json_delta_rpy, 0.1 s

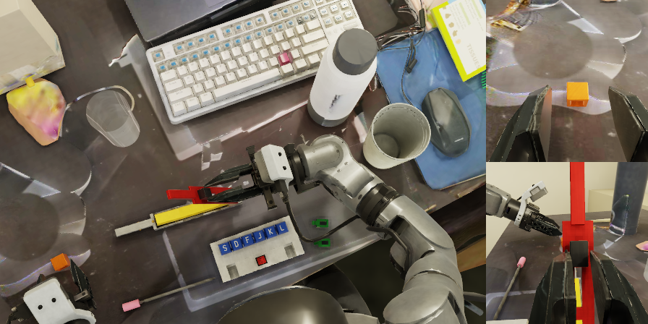R 249 25 125, 1 100 5, 100 -1 -1, 14. L 213 286 52, 85 15 -50, 18 -98 1, 44. Camera 108 26 984, 19 -6 -98, -30 -95 0

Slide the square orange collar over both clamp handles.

{"right": {"grip": 0.00}, "left": {"position": {"x": 2.0, "y": 0.5, "z": -6.0}, "rotation": {"roll": 0.0, "pitch": 0.3, "yaw": -0.2}}}
